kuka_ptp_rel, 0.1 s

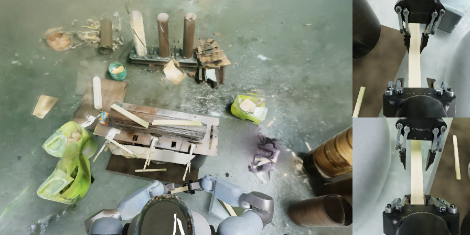R joints -31 53 -54 72 -2 -1 -27, 298 -68 215, 2 51 -86, 97 20 14, 30. L joints 52 -66 27 -82 15 38 30, 280 7 219, 12 -32 -94, -98 -20 -6, 56. Camera 31 -25 1736, 49 1 -87, 2 -100 0

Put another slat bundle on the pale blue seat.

R: GRIP(0.0)
L: PTP_REL {A1 0.02, A2 0.83, A3 -0.04, A4 -2.39, A5 0.00, A6 1.69, A7 0.68}
L: GRIP(55.9)
